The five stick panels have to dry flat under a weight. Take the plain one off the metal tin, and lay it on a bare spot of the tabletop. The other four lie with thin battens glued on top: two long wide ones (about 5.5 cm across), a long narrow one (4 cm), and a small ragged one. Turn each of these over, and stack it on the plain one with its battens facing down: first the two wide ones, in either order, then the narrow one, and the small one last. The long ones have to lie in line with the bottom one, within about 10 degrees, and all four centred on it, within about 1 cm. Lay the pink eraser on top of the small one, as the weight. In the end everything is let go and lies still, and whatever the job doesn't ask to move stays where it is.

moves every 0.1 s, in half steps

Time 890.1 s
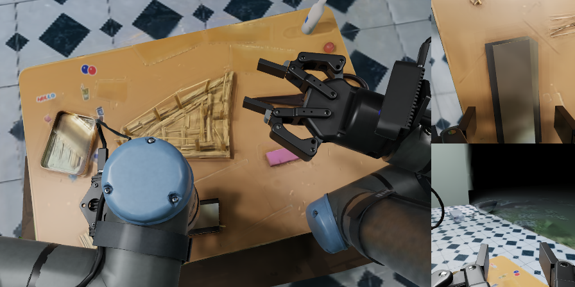C573 R514620303407500536536500593049 L489667266500600500496500600070

L407486469500558500500
L409494471500560500500
L409504471500562500500
L409508471500560500500
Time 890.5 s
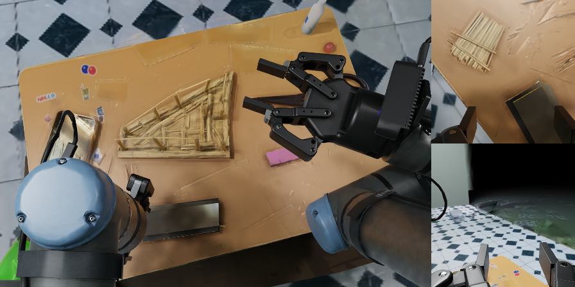C573 R514620303407500536536500593049 L473666261500600500533500594070

L409518471500556500500
L411528471500552500500
L432546478500536500500
L455556485500522500500
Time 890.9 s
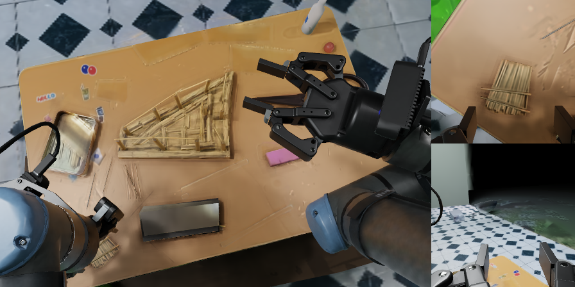C573 R514620303407500536536500593049 L456672255500600500563500578070

L482550496500506500500
L492534497
L500516500
L500508500
